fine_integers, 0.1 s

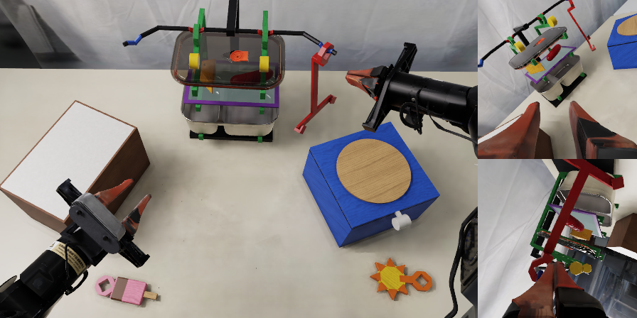R 486 -228 272, 59 72 -37, -80 47 -37, 0. L 260 141 260, 83 -49 -26, -55 -69 -48, 30. Camera -20 -20 849, 50 0 -86, 1 -100 0
48624,-22836,27209,-11779,15693,3105,0,25982,14074,25979,21544,-12382,19096,3019

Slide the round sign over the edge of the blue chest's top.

47718,-23727,25210,-14001,14842,2022,0,26747,9874,24479,19865,-15381,19320,2976
